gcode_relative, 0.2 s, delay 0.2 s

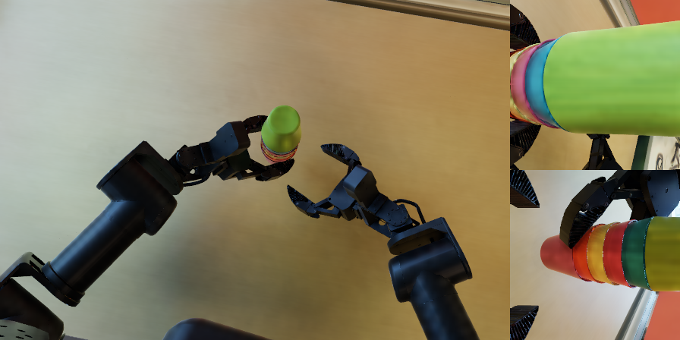R 387 -53 114, 43 75 -50, 87 -50 -1, 105. L 419 -3 146, 43 -74 -52, -86 -51 0, 76. Camera 184 13 1093, 18 3 -98, 17 -98 0

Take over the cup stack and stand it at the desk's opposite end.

T1 G91 G1 X0.1 Y0.1 Z0.0
T2 G91 G1 X0.1 Y-0.1 Z-0.4 A0.0 B0.0 C0.0 S58.3
